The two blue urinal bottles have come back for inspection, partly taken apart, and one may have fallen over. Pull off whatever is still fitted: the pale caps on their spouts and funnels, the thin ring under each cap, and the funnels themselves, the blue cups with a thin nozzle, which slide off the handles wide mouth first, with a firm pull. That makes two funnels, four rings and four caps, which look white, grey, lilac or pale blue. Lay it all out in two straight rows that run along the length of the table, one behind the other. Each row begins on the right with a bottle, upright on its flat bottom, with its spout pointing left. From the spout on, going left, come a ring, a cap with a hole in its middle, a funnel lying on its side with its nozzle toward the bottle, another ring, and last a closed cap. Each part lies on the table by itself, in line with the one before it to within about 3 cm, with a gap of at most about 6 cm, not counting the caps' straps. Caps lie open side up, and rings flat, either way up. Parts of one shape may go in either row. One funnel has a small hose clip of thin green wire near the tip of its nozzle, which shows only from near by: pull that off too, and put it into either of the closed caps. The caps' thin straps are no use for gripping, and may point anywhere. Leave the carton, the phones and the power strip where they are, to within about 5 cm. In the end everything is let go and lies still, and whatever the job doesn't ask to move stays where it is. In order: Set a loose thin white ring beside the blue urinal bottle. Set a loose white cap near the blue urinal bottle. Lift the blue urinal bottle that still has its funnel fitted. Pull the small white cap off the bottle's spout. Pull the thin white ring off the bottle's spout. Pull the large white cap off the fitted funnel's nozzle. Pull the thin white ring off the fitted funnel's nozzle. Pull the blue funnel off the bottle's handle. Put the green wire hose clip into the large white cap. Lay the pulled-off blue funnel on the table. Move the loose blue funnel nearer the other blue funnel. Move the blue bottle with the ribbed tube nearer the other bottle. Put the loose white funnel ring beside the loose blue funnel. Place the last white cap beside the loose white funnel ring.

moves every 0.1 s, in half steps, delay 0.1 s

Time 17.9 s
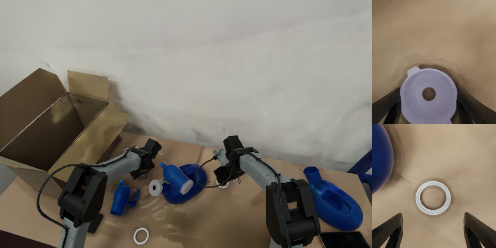C546 R542700357488597521589500546069 L442712375468587538577501563062

L500500500500500500460
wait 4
L500472500
L502446500
L511410507506502498490
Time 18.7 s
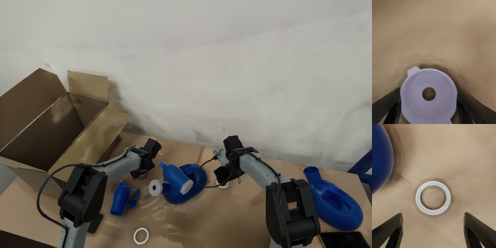C546 R542700357488597521589500546069 L442711375468587538577501563062

L519384512510504497490
L543354515518508495490
L563328521527512492490
L585316513531518490490
